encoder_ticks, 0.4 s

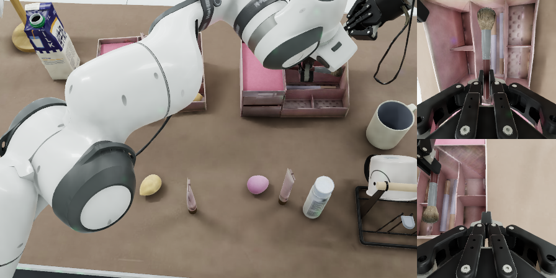R joints -17 46 28 -70 21 112 -98, 740 -228 117, -4 64 -77, 100 6 0, 3. L joints -38 48 -15 -59 24 121 36, 639 -137 112, 31 -7 -95, -95 -2 -31, 11. Camera -5 -3 863, 50 8 -86, 9 -99 -4
1854,2576,2368,1256,2291,3321,938,3,1615,2597,1881,1375,2322,3426,2461,11

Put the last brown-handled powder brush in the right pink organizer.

1854,2576,2368,1256,2291,3321,938,0,1608,2625,1888,1413,2330,3430,2462,0
